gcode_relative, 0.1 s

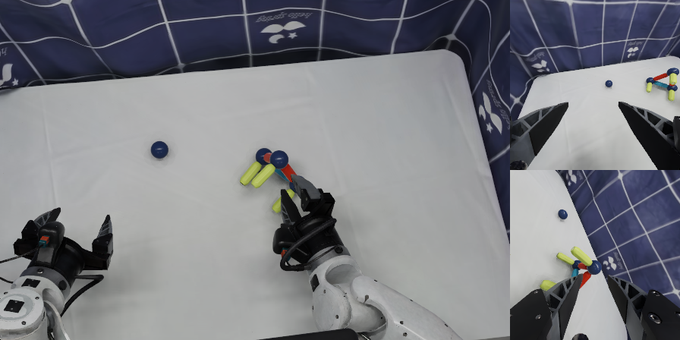R 392 -66 117, 91 25 -32, 40 -39 83, 39. L 360 296 163, 79 -23 -57, -28 -96 0, 80. Camera 19 42 1229, 35 -4 -94, -11 -99 0

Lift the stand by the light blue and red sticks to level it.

T1 G91 G1 X0.8 Y-2.5 Z1.1 A2.6 B2.6 C-0.5 S39.9
